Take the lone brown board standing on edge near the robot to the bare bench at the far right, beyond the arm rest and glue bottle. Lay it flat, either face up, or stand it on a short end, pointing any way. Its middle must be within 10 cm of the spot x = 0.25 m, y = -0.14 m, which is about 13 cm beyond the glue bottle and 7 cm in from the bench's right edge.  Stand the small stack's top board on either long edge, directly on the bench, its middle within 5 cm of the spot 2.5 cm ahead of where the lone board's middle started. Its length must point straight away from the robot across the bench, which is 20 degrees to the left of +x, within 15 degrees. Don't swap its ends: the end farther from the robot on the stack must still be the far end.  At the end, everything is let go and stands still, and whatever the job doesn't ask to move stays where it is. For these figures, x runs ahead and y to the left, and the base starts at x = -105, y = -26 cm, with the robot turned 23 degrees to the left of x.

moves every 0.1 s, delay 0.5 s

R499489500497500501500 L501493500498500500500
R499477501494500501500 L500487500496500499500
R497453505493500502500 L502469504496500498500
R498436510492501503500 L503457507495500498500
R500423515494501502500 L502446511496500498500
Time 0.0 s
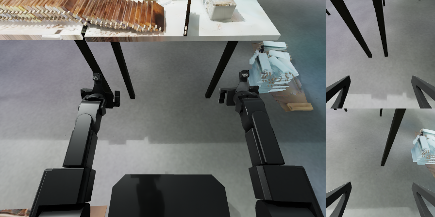C560 R577631351509555583599486499099e582606234 L435633347489556582599515502099e433606231

R500424513493501503500 L501444511495500498500
R500429510491501503500 L498446509494500499500
R500431510491501503500 L498446509495500499500
R499431510491500503500 L497447508495499499500
R500433509490499499500 L498448508494499498500
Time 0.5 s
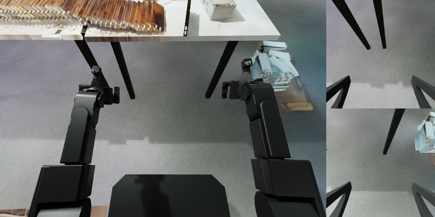C560 R575620348508572569599489500099e584604240 L437626346490569572599512501099e433606235

R505440501483499493500e612321573 L498448508494500498500
R500440499479502495500e566323567 L497448508494500499500
R492443503478505495500e525340562 L489450505492502507500e370368557
R487444510480507495500e495362554 L486452502490501508500e408365553
R482459518487507495500e476407543 L493457501490501505500e451389542
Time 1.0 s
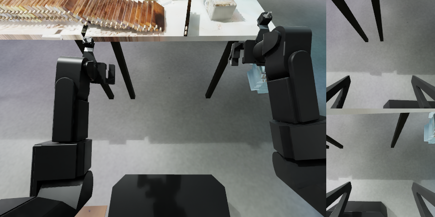C560 R571589353498584555600502501099e598587265 L440604347493581558600508500099e428599250

R479477525496506495500 L494461504494501505500
R470501518494503499500 L498470504494500502500
R468509515494502500500 L504479505492501500500e498449519
R471502519499504500500 L501473512494501502500
R470499521500504500500e466484519 L498470516495500501500
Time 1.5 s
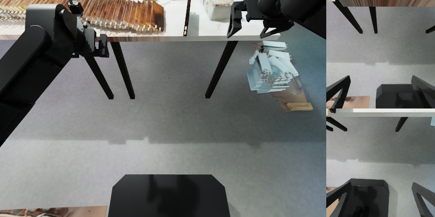C560 R561565354498595531600502502099e618531291 L441582350500590544600500500099e395562272

R469503520500503499500e464483518 L505484518495501500500
R471501521501503498500 L512494522495503501500e516477519
R471504520500503499500 L521500522494505500500e522481523
R473507518499504500500 L516499523498504501500
R478507516500504500500e469490510 L511502518499503500500
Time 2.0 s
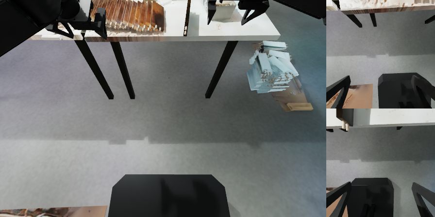C560 R545565362500597524600501498099e601521304 L444567352501595533600500497099e392533284

R484506513500503500500e474487507 L508507513
R491500512501503497500 L508507510499502499500e509486508
R491495512501503499500 L509505508e508481507
R494498507 L500498507501501503500
R497499506 L503498506
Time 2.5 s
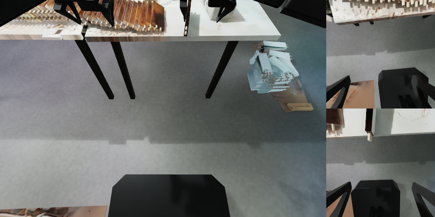C560 R528567370500597524600501496099e584518311 L450564361502597525600501490099e398523292

R497499507e490487501 L506502505
R494500506e487485502 L507503505e508485505
R496495508502501498500 L507503505500502500500e507482505
R496494508 L501499506501502503500
R496498507 L504499507
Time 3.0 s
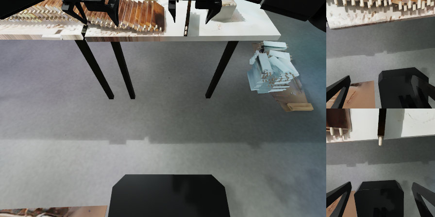C560 R522569373501597524600500493099e576515313 L452566364503597524599500488099e401518295

R497498505 L505501504
R499498504 L504501503e504491502
R501498503e496493500 L503501502e503491501
R501498503e496493500 L500498502
R502495504 L502497503
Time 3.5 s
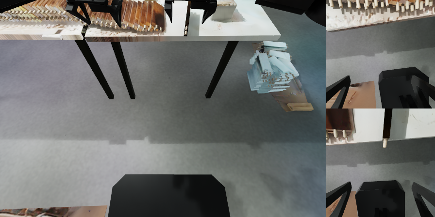C560 R519570374501597523600500493099e572513314 L454568366503597524599500487099e403514296

R501494504 L503497503
R501496503 L503498502
R501498502 L502498501
L501498501
hold
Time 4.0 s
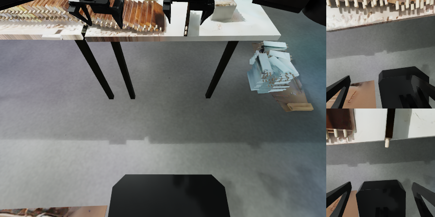C560 R518571375501597522600500493099e570512314 L454569366502597523599501487099e404512297

hold
hold
B505499499
B510499499
B515498500
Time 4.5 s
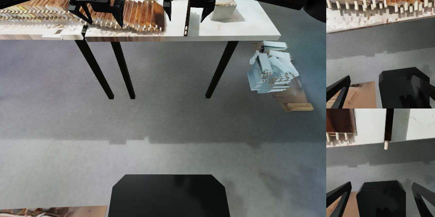C560 R519570375502597523600500492099e570511314 L455568367502597524599501486099e405512297

B519497500
B520496500
B520496500
B520495500
B520495500
B520495500
B520495500
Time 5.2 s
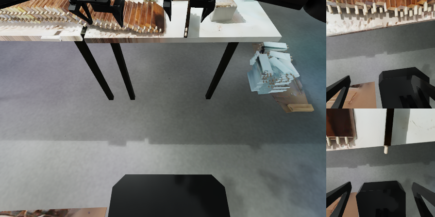C560 R520569378502597524600500490099e570510315 L456568370503597523599501484099e404512302

B520496500
B520496500
B520496500
B520496500
B520495500
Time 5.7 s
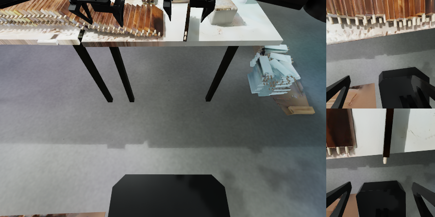C560 R520571375502597524600500492099e571512314 L456570366503597524599501486099e406514297

B520495500
B520495500
B520495500
B521496500
B521496500
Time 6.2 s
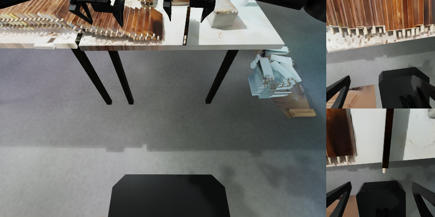C560 R519569377502597524600500491099e570510314 L455568368503597523599501485099e404512300

B521496500
B520496500
B520495500
B520495500
B520495500
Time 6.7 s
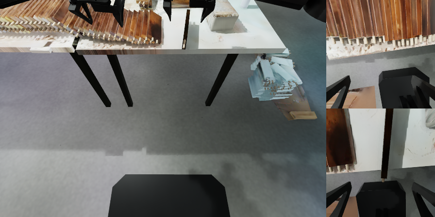C560 R517568375502597524600500491099e568509313 L453566366503597524599501485099e402510297

B520495500
B520496500
B520496500
B520496500
B520495500
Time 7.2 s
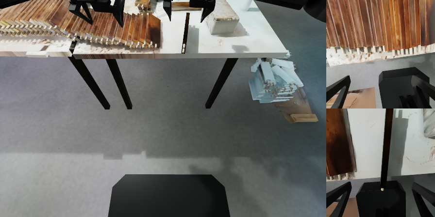C560 R516568374502597524600500491099e567509312 L452567366503597523599501485099e401511297

B520495500
B520495500
B520495500
B520496500
B520496500
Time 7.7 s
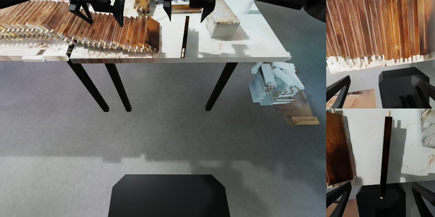C560 R519568378502597524600500491099e570509316 L455566369503597524599501485099e405510300

B515497500
B511497500
B506498500
hold
hold
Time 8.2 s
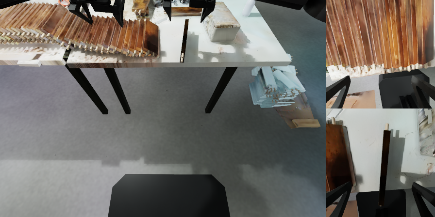C560 R519575376502597524600500491099e569516314 L455573368503597524599501485099e404517298

hold
hold
R500507492498502500482
R500513485495504500482
R499524477493503501465
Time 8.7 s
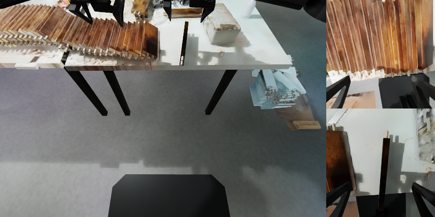C560 R518569374502597524600500492099e569510313 L454567365503597524599501486099e404511296

R498532473491502501476
R498530477492501501487
R500531487496500501500
R500531493
R501532493497500501500e501519500
R500527492497500501500e500515500
